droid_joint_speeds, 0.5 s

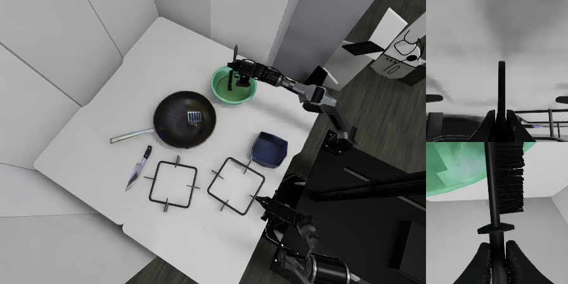R joints 1 137 -135 -34 50 -104, 637 -354 199, 67 -38 -63, 70 59 39, 11. L joints -72 87 -17 92 47 29, 216 154 75, 75 -4 -66, 4 100 -2, 4. Camera 375 299 1095, 16 -26 -95, -86 -51 0

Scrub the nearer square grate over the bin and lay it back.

[0.00, 0.00, 0.00, 0.00, 0.00, 0.00, 1.00, 0.00, 0.00, 0.01, 0.02, 0.00, -0.02, 1.00]
